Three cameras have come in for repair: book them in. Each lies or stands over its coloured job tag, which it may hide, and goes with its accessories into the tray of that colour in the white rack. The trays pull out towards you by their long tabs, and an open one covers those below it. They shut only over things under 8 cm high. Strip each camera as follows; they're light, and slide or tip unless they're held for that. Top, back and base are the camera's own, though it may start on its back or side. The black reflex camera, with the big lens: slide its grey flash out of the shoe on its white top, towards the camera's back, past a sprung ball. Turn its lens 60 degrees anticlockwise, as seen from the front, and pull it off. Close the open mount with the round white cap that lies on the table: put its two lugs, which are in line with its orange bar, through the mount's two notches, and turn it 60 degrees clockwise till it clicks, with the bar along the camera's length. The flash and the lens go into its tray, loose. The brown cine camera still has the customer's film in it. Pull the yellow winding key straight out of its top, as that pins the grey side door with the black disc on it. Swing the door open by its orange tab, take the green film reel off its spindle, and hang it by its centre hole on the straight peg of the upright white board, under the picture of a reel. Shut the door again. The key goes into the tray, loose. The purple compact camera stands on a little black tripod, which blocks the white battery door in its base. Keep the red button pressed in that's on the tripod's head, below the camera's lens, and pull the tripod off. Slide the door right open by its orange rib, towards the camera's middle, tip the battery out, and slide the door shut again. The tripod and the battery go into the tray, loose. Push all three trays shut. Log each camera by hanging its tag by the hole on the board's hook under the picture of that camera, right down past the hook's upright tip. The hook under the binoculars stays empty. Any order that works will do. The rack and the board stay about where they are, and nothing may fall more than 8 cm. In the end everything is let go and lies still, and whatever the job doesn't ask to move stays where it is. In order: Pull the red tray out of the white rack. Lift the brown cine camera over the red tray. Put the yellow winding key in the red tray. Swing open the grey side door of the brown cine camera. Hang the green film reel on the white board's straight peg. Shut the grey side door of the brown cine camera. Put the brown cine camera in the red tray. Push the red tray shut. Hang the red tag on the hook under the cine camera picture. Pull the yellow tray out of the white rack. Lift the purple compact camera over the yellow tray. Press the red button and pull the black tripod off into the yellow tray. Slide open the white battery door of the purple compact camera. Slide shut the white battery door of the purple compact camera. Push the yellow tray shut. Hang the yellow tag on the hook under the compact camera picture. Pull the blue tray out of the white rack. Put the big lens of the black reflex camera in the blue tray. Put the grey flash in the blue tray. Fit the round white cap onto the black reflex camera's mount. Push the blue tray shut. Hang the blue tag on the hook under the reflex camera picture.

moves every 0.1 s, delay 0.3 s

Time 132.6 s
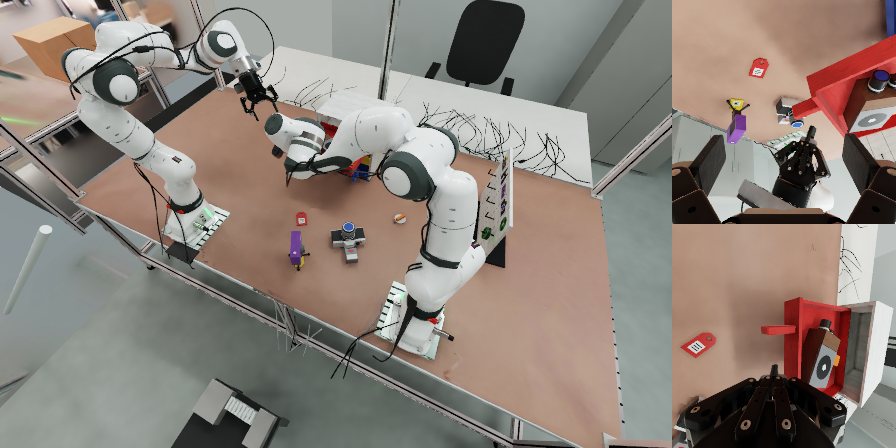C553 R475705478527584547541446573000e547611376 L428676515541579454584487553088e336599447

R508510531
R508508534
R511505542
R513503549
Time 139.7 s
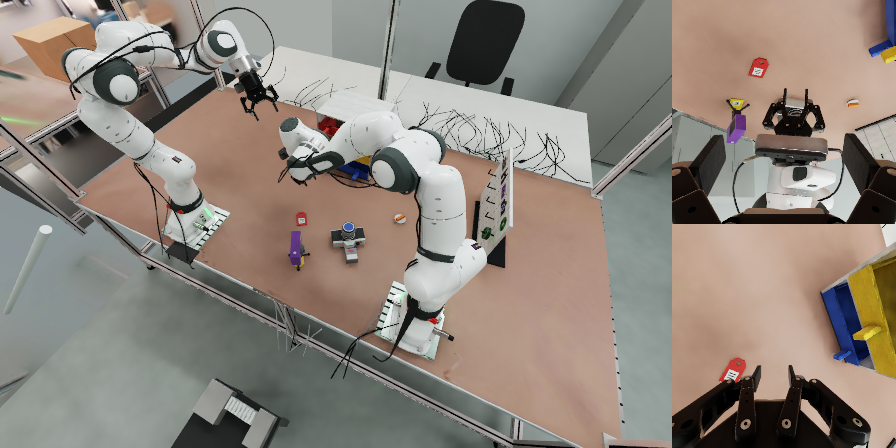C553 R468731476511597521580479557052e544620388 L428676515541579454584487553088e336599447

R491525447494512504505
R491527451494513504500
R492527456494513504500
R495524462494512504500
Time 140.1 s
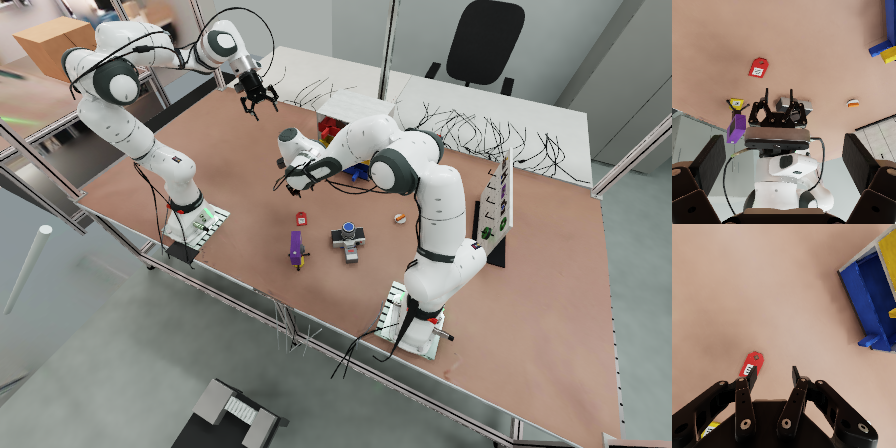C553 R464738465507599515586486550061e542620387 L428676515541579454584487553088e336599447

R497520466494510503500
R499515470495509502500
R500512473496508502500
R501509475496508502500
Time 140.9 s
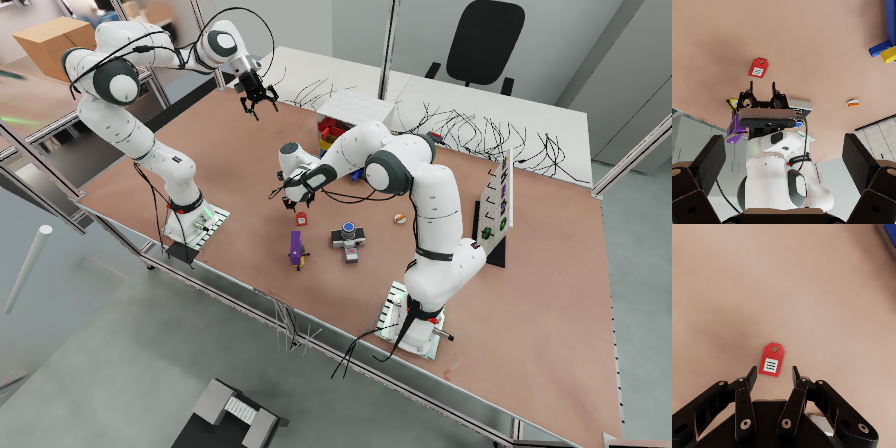C553 R458752454502600505593497536061e540624390 L428676515541579454584487553088e336599447

R504505480497506501500
R504502481497505501500
R504499481498504500500
R505497482498503500500
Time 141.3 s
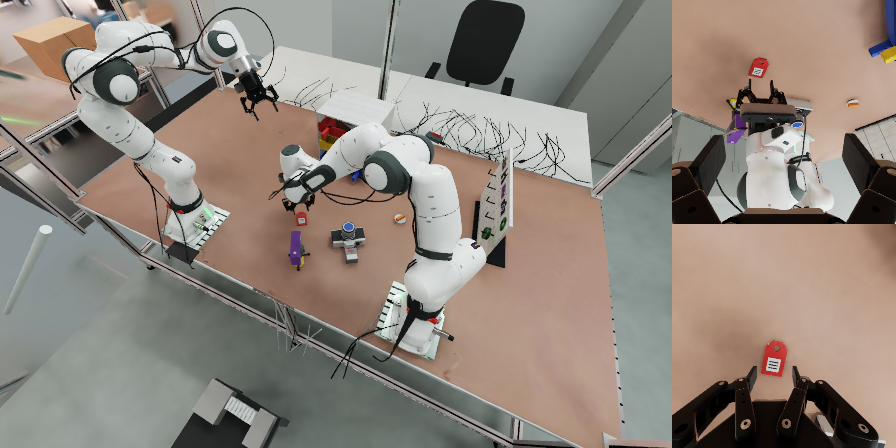C553 R458754453500600502595499532061e539625391 L428676515541579454584487553088e336599447

R504496482498503500500
R504496482498503500500
R505496483
R507496487
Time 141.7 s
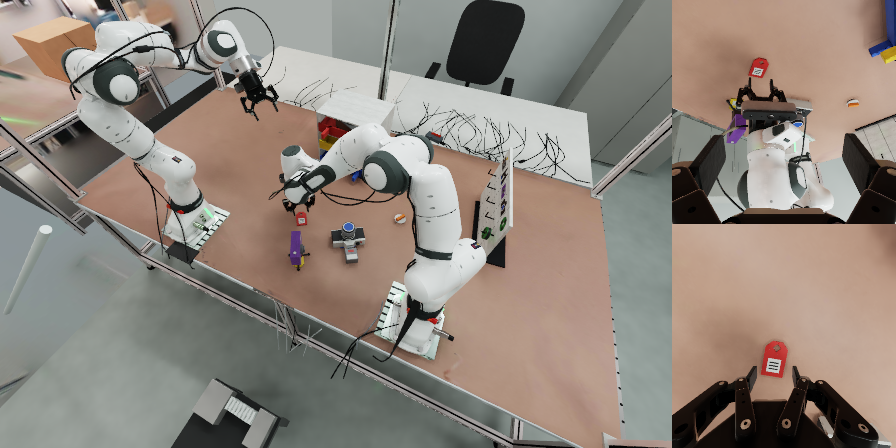C553 R457755452500600501595500530061e539625391 L428676515541579454584487553088e336599447

R508496492
R507495496
R504496499
R501498500
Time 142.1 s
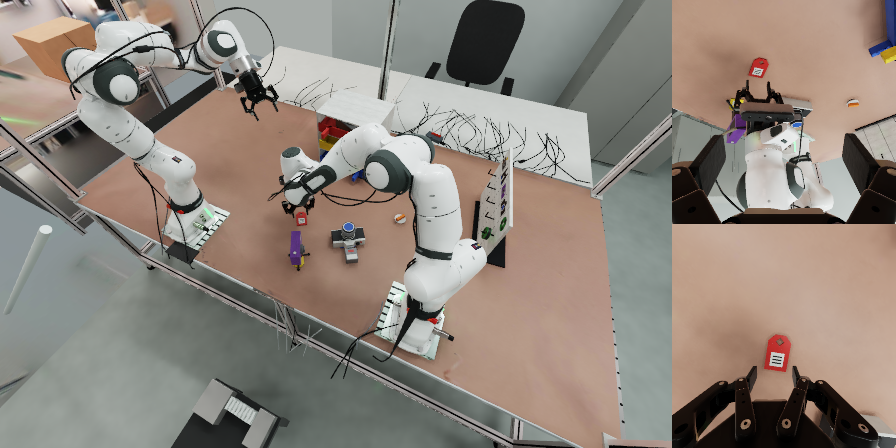C553 R458755449500600499596501528061e540624391 L428676515541579454584487553088e336599447

hold
R498502501
R498502501
R498502501
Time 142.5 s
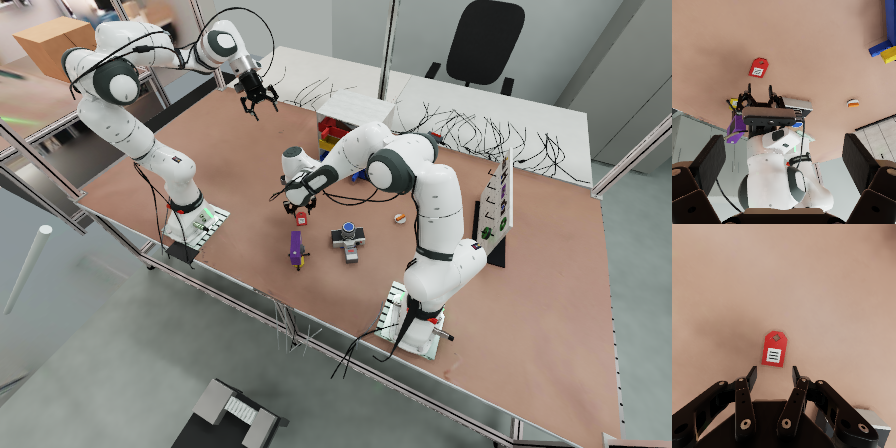C553 R459754448500600499596500528061e541623390 L428676515541579454584487553088e336599447

R498502501
R498502501
R498502501
R498502501
R498502501
R496513501500506500500
R494521502501511500500
R493526502501514500500
R495526503501510499500
R496523504501506499500
R497517506501503499500
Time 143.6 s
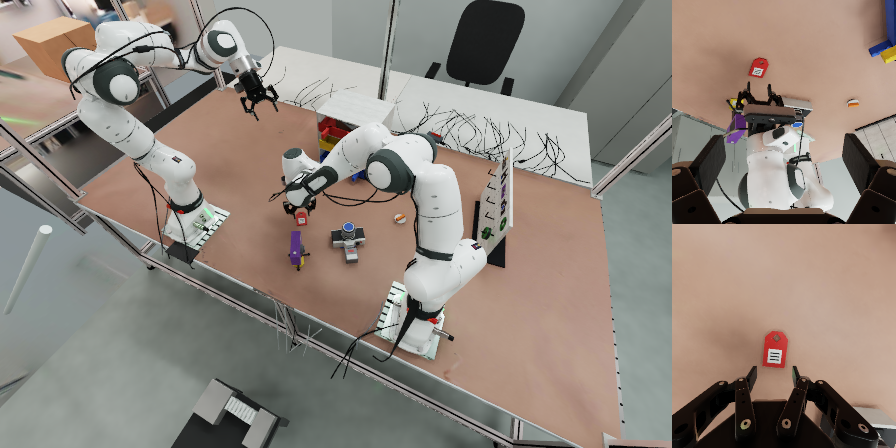C553 R458758448499600499598501519061e540624391 L428676515541579454584487553088e336599447

R497512507
R497509508
R496509508
R496510508
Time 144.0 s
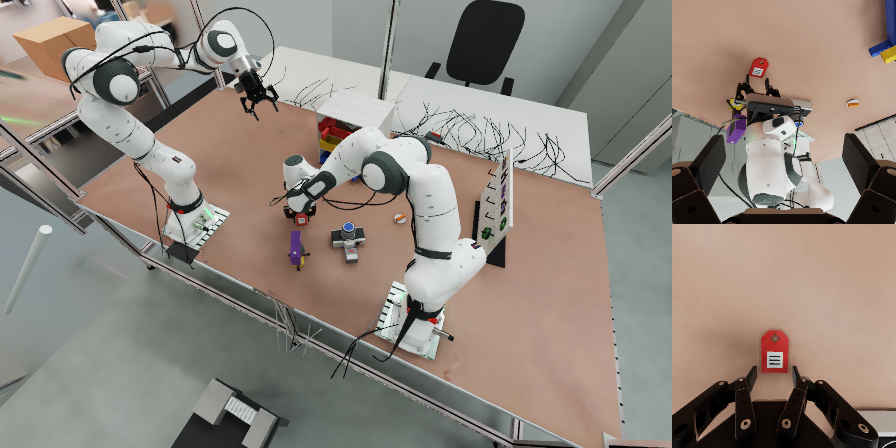C553 R458764447499600498599502514061e538627393 L428676515541579454584487553088e336599447

R496508507
R497507507502500498500
R497506508503500498500
R497504508503500498500
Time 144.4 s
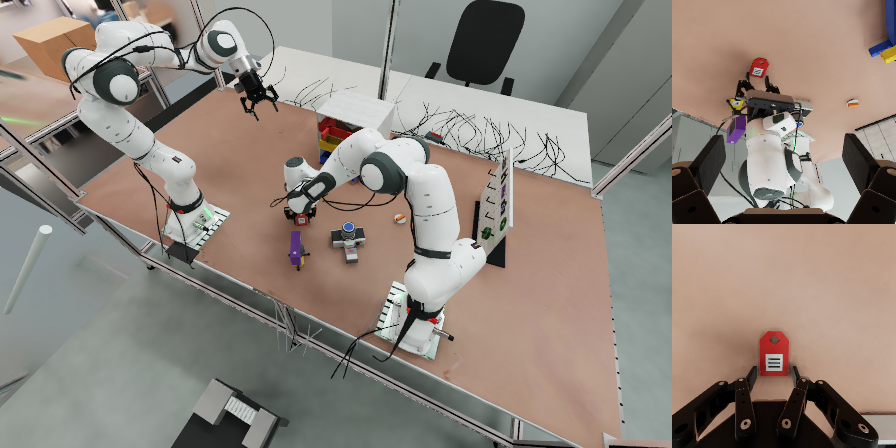C553 R458766447498600498599502513061e537628393 L428676515541579454584487553088e336599447

R497503508503499498500
R497502508502499498500
R498501508502499498500
R498501508502499498500
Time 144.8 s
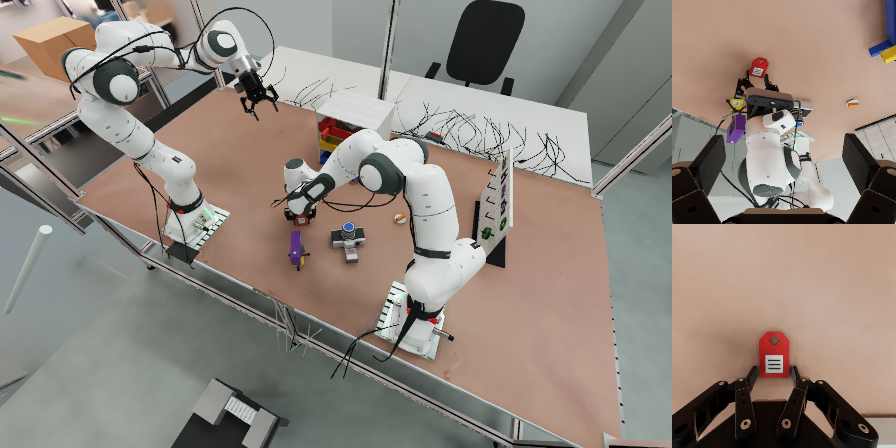C553 R458767446499600498599502513061e537629394 L428676515541579454584487553088e336599447

R498501508502499498500
R499502507
R500502505
R501501503
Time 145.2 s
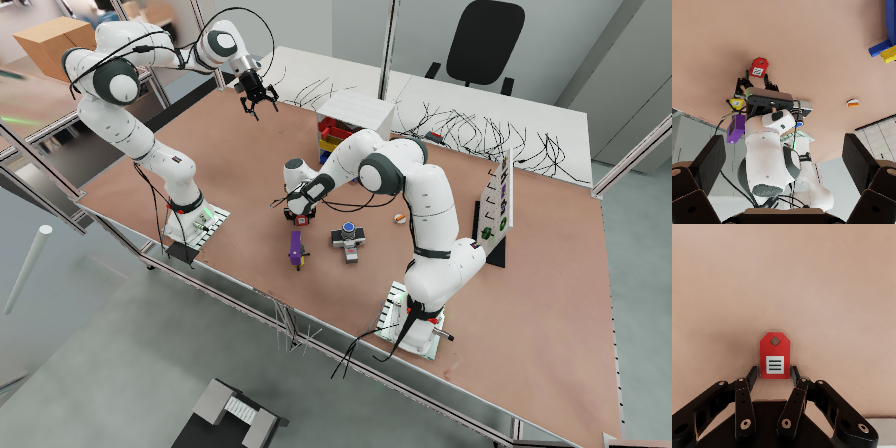C553 R457767447498600498599502513061e536629394 L428676515541579454584487553088e336599447

R502500501
R502499501
R502499500
hold
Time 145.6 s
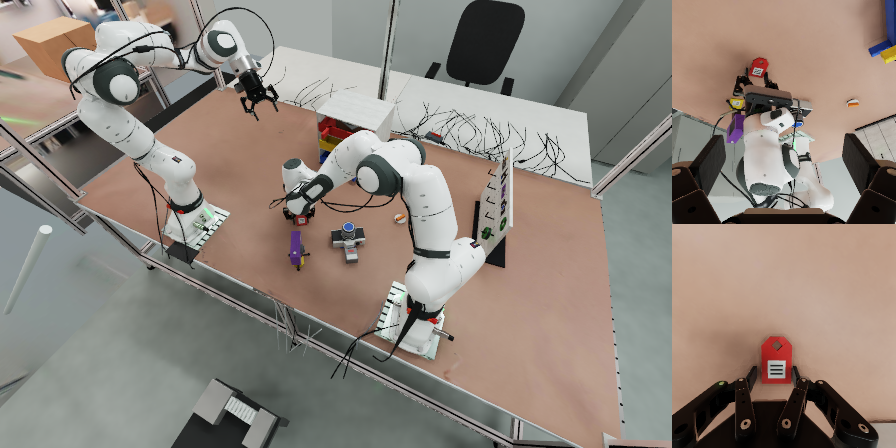C553 R457768448500600500599500513061e535630394 L428676515541579454584487553088e336599447

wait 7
R501498499
R501498499500500500460
R501498499500500500460
R501499499500500500460
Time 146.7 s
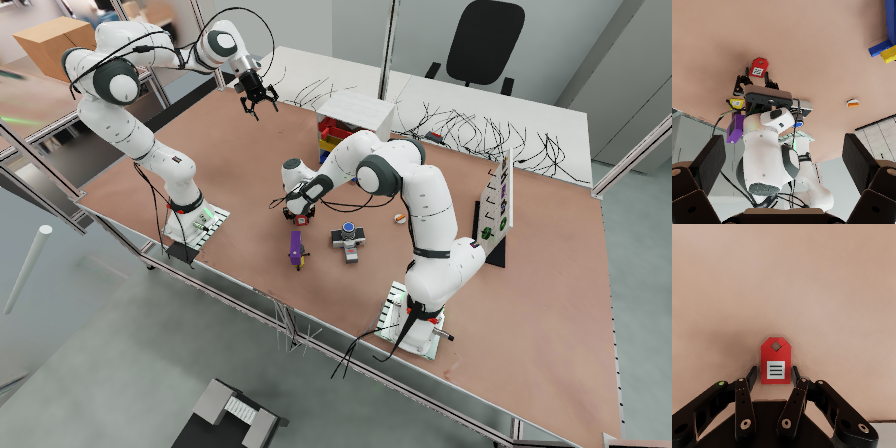C553 R457768449500600500599500514061e535630394 L428676515541579454584487553088e336599447

R503501498500500500460
R502501499500500500460
R501501499500500500460
hold
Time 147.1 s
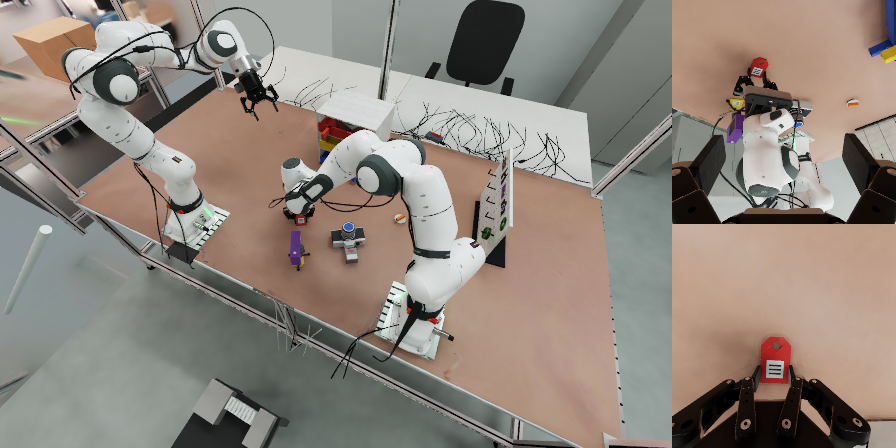C553 R457767449500600500599500514048e535630394 L428676515541579454584487553088e336599447

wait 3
R501496499
R501490499
R501473499
R501456499
R501458499
R500467497
R500481494
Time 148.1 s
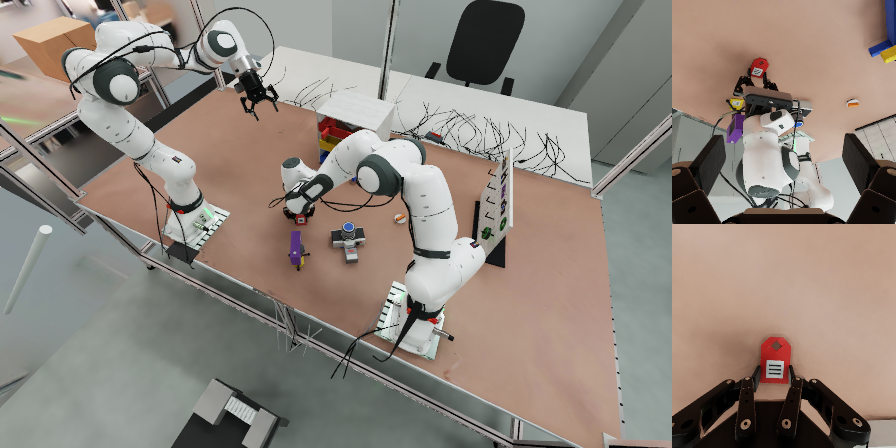C553 R457766449501600500599499514048e536629393 L428676515541579454584487553088e336599447

R500492493
R499497493497500502490
R497496494497500502490
R496495496498500502490
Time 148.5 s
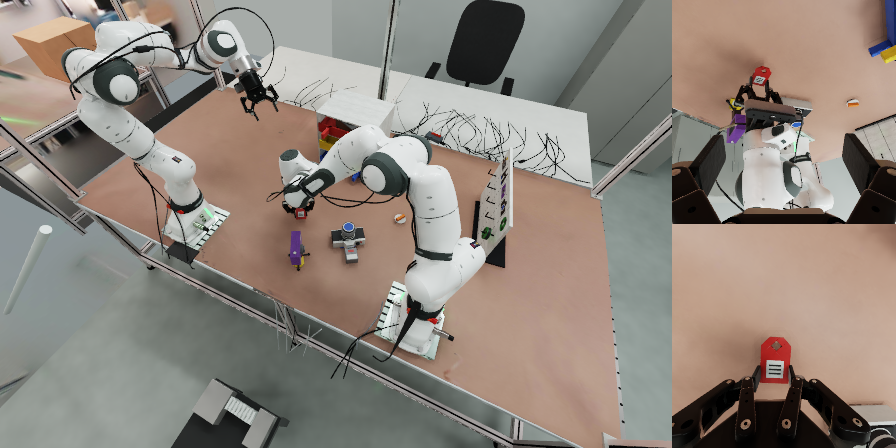C553 R458757450502600502599498514048e538625390 L428676515541579454584487553088e336599447

R496495497
R498496498
R499497499
hold
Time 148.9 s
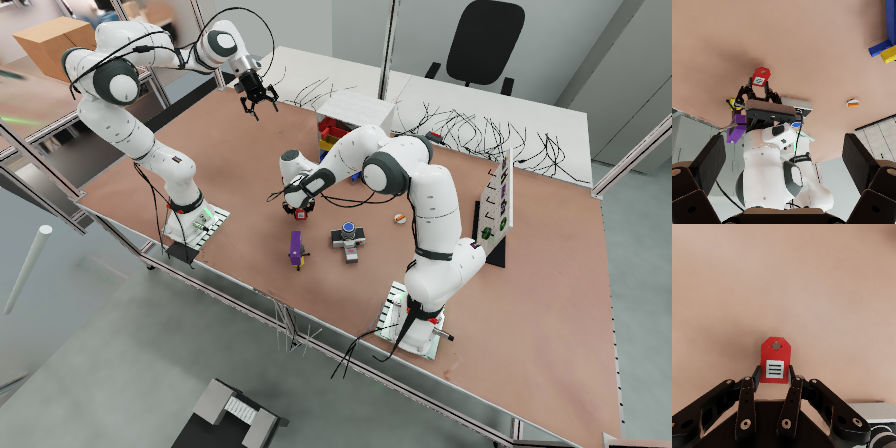C553 R458757449501600501599499513048e538625390 L428676515541579454584487553088e336599447

hold
hold
hold
hold
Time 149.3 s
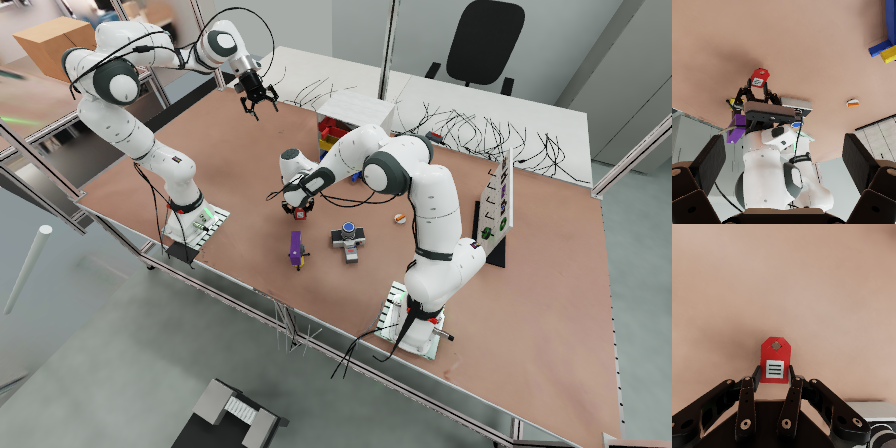C553 R457756449500600500599500513048e538624390 L428676515541579454584487553088e336599447

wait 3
R503495501500506500490 L514500500505502499500
R506490501500512499490 L528499501510505498500
R514485503500516499490 L542500502514507497493
R521482505500519498490 L551501502516508497493
R526481506501520498490 L552504503516509497493
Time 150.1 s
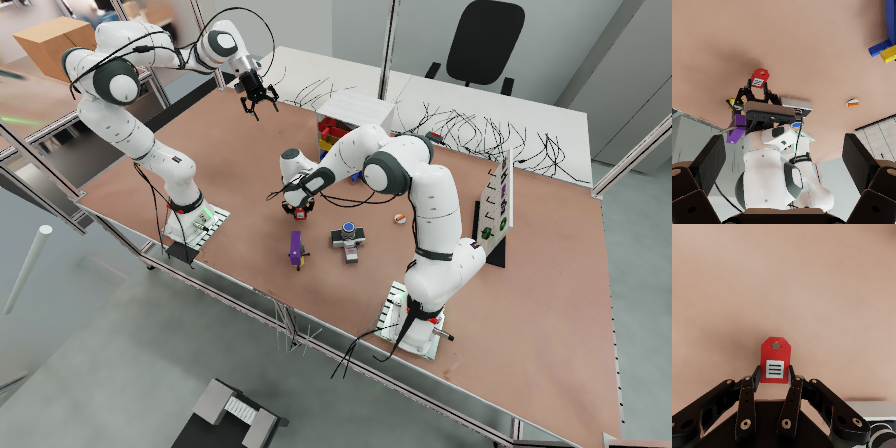C553 R457756448500600500599500512048e539624390 L429676515541579455584486552088e336599447

R533481507501520497490 L552507506516509497495
R538481507501520497490 L551511508516510498495
R542481507501520498490 L550513510516510499500
R544482508501519498490 L549515510517511500500
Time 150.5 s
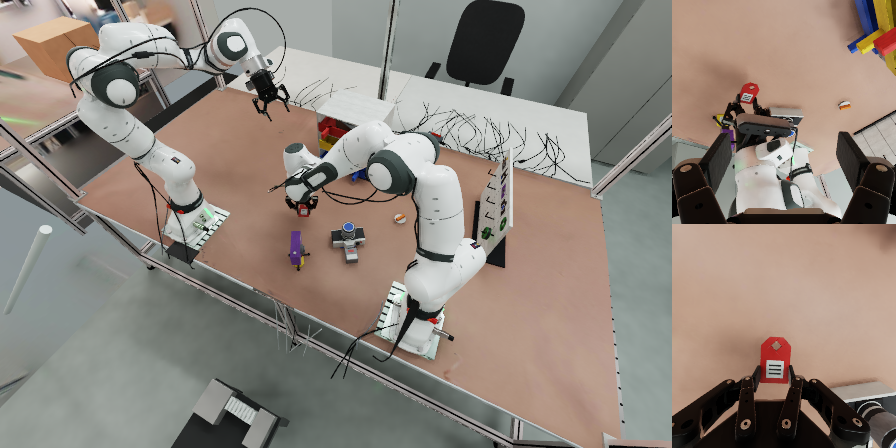C553 R463751450501600498600499496048e542621388 L443675513541584465586476545081e338599447

R546482508501518498490 L549516511517511501500
R546482508501518498490 L549516511517511501500
R532487505502514498490 L536513510513509501500
R532487505502513498490 L537514510513508501492
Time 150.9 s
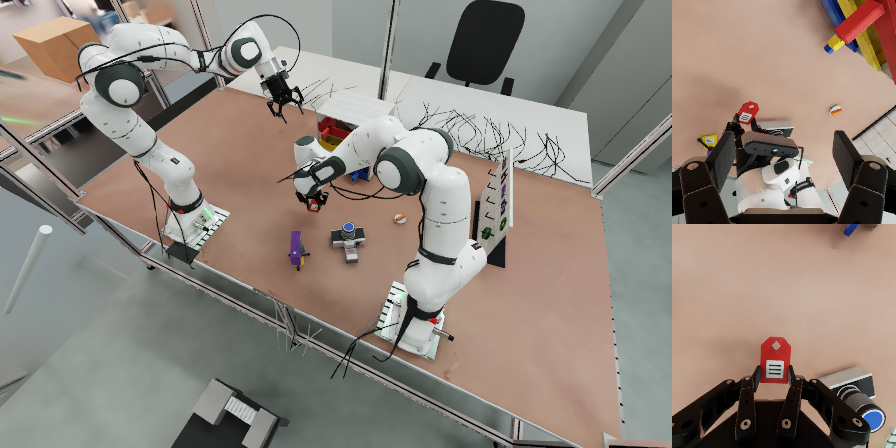C553 R475746452503600498598497479048e547616384 L457677513542587474588468535076e342599450

R533487506501513499490 L539515510514508502492
R539486508501514499490 L545516509516509502492
R531488508501511499490 L537513507512507502500
R533487508502511499490 L540515506512507502500
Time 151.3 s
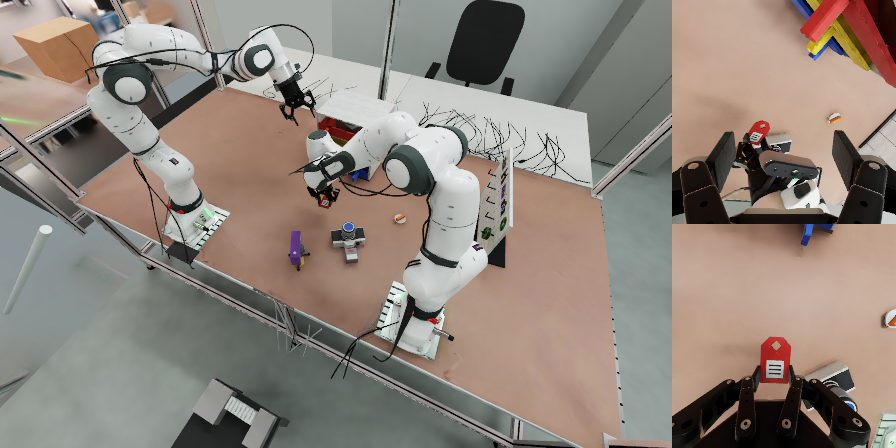C553 R487741454505600497594495467048e552611380 L468680514540590481590464524072e347599454

R534486507502512499490 L541517508513507502500
R539485508502513498490 L547520509515508502500
R531488507502511499490 L539516506512506501500
R532487508502511499490 L540518505512507501492
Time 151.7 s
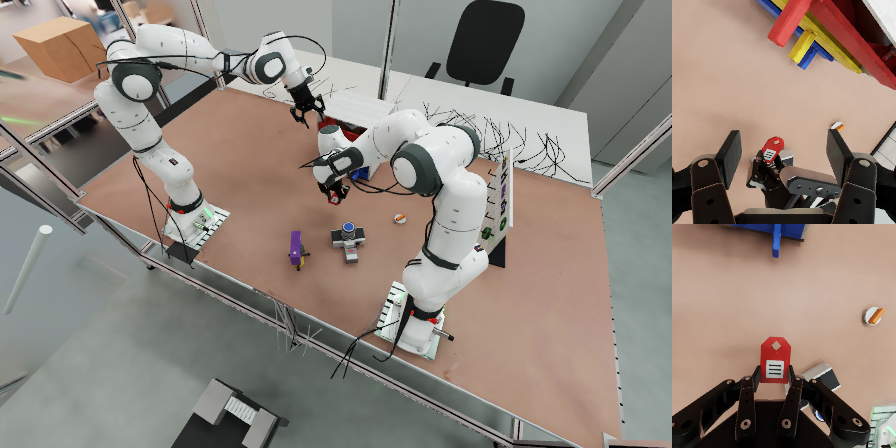C553 R499738457505600497590494457048e556608376 L479684514538592490592463511068e353600460

R534487508501511499490 L540520506513508502492
R539486510501512498490 L543522507515508502492
R530488509502510499490 L537517504512506501500
R531487509502511499490 L536519503512507501495
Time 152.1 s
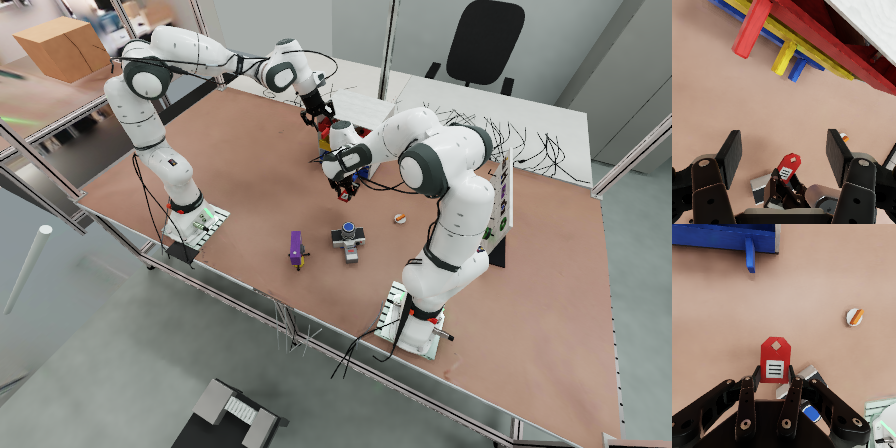C553 R508735458506600497587493451048e559606373 L488688514536593497593464502063e359602465

R534487509502511499490 L534521505513508502500
R539486510502512499490 L536523506515509503500
R530488509502510499490 L530519504512507502500
R532487509502510499490 L529521504512507502500
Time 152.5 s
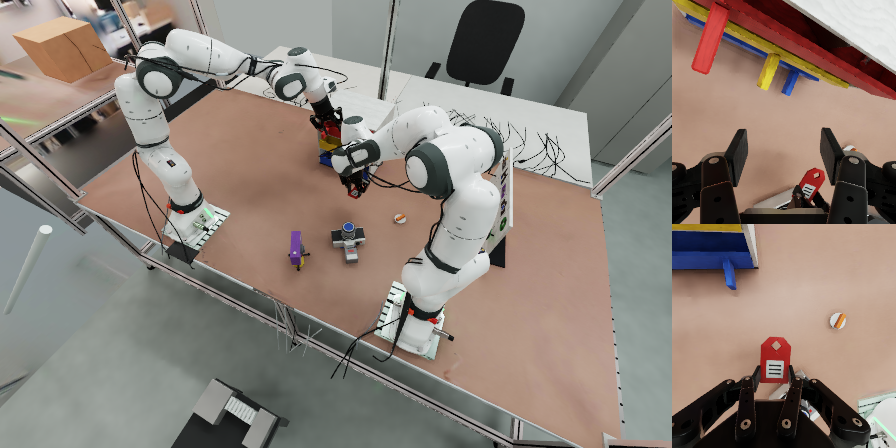C553 R519732460507600496582492443048e563605371 L496694515534594506594466492057e365605469

R534487509502510499490 L527524506513508503500
R539486511502511499490 L526526507515509503500
R531489510502510499490 L523521505512507502500
R533488510502510498490 L519523504512508502500
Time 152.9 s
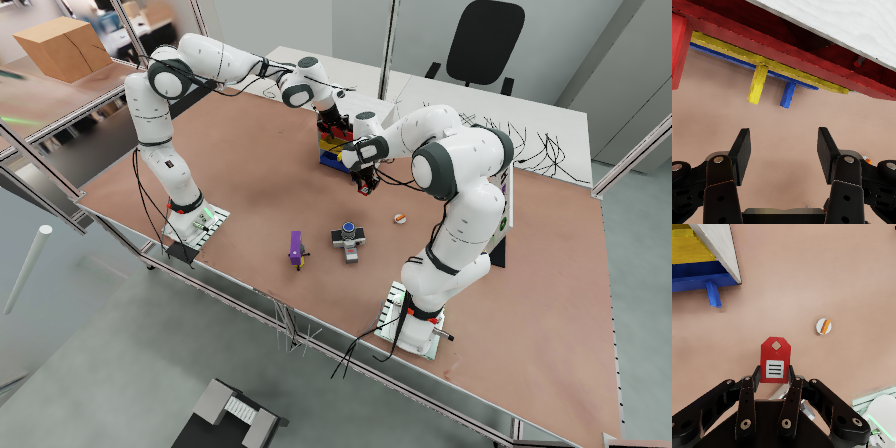C553 R530729462507600496577492437048e566603368 L502699515531594513594471482054e371608473

R534488510502510498490 L516525505514509503500
R540486512502511498490 L513528506516509504500
R532489511502509498490 L512522503512507503500
R535488511502509498490 L508524502512508503500
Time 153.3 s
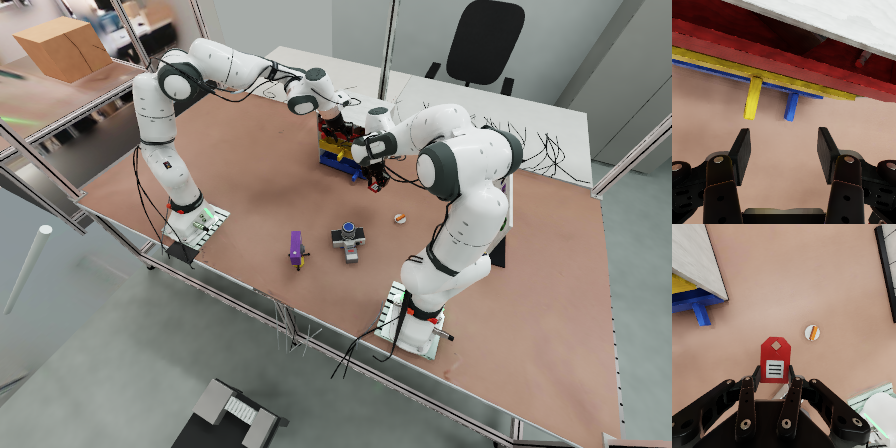C553 R541726464508600496572492431048e568602366 L506706516529593521594477473054e376611474

R537488512502509497490 L502525505513509504500
R542486514502510497490 L497529506515510505500
R534488513502508497490 L498525503512508503500
R537487514502508497490 L494524500510508503500
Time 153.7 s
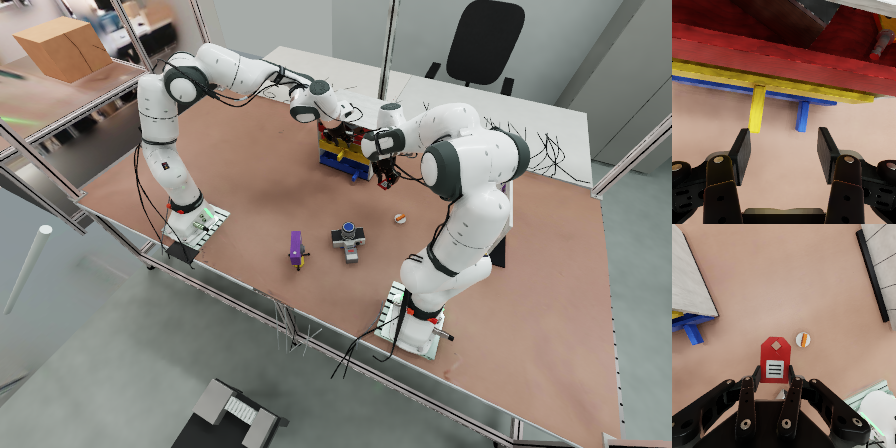C553 R551724466507600495566491425048e570602365 L506713517526592530593485465054e379613475

R539486516502508496490 L490523500510508503500
R545485518502509496490 L485524502511508504500
R537486517502507496490 L489519500509507502500
R539486518502507495490 L495518500506505501500
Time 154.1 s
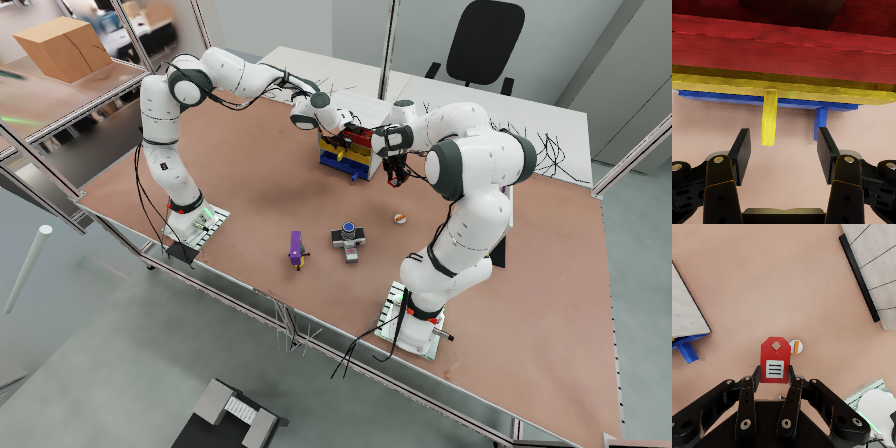C553 R561722467507600495559492420048e572601364 L504719519523590537591494458054e381614474

R542486519502507495490 L502518502504504500500
R548484520502508495490 L506520505504504499500
R540486519502507495490 L508518504503504499500
R543487519502507494490 L509519503503504499500
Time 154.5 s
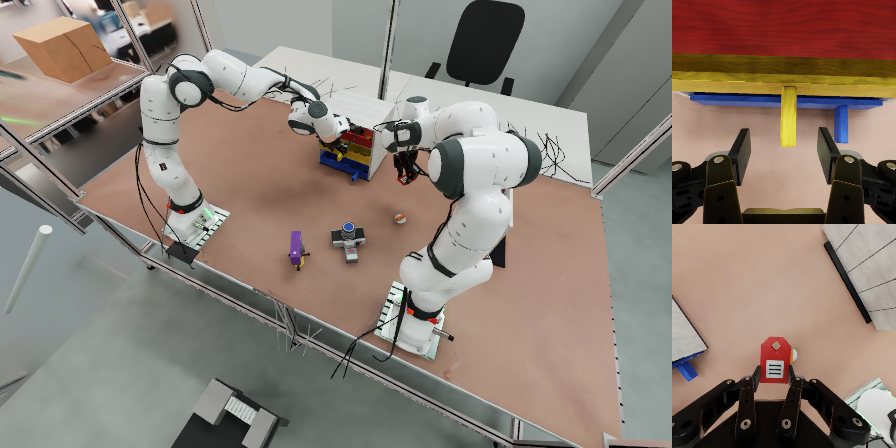C553 R573719469507600495551492415048e574601363 L500725520521588542589499455054e382615474

R545487520501507494490 L511519503503503499500
R551487521501508493490 L513519505503503499500
R542489520501507494490 L513515503503503499500
R545491521501507493490 L513513502503504499500
